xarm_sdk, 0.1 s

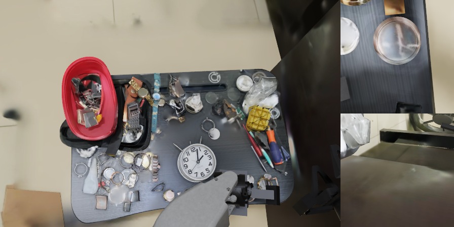R 440 -250 222, 93 -1 -37, 37 1 93, 89. L 392 -91 47, -6 -34 -94, -98 20 -1, 23. Camera 405 158 806, 28 -13 -95, -12 -99 10
right.set_servo_cartesian([439.8, -249.7, 221.9, 111.9, 0.6, 89.7])
right.set_gripper_position(842)
left.set_servo_cartesian([392.4, -90.7, 46.7, -179.7, -20.1, -101.4])
left.set_gripper_position(215)

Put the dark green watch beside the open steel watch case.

right.set_servo_cartesian([439.9, -249.7, 221.9, 112.0, 0.6, 89.7])
left.set_servo_cartesian([390.6, -88.7, 32.6, -180.3, -20.0, -100.8])
left.set_gripper_position(0)
